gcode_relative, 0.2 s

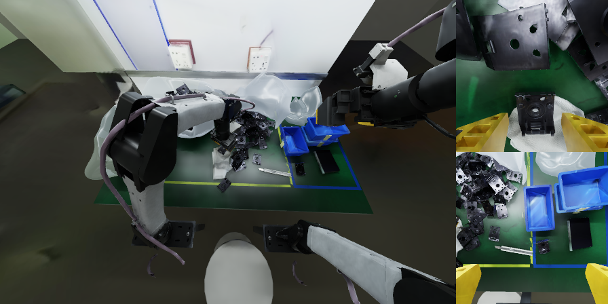R 272 -271 300, 46 2 -89, 1 -100 -2, 94. L 356 34 28, 3 -1 -100, -58 -81 -1, 47. Camera 43 -1 536, 48 3 -88, 4 -100 -1

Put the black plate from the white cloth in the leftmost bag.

T2 G91 G1 X0.1 Y0.2 Z-2.6 A0.0 B0.0 C-0.2 S47.1
